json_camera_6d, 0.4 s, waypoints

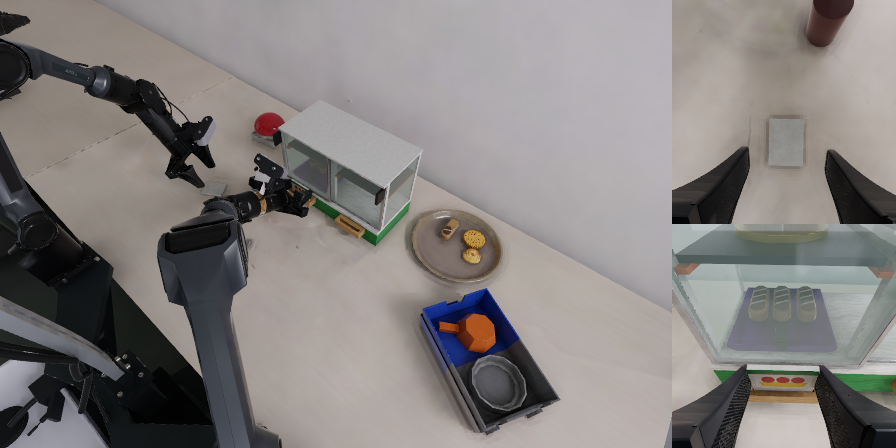R -90 -82 877, 56 -27 78, 79 48 -39, 53. L -328 -127 919, 37 63 68, -16 77 -62, 65. Camera 698, 0 -63 -78
{"right": {"position": [-0.090, -0.082, 0.877], "rotation": [0.267, -0.835, -0.481, 0.786, 0.478, -0.392], "gripper": 0.053}, "left": {"position": [-0.328, -0.127, 0.919], "rotation": [0.913, -0.118, -0.392, -0.164, 0.771, -0.615], "gripper": 0.065}}

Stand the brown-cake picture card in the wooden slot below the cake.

{"right": {"position": [-0.090, -0.079, 0.881], "rotation": [0.271, -0.836, -0.477, 0.784, 0.479, -0.395], "gripper": 0.048}, "left": {"position": [-0.316, -0.098, 0.957], "rotation": [0.913, -0.120, -0.390, -0.162, 0.771, -0.616], "gripper": 0.065}}
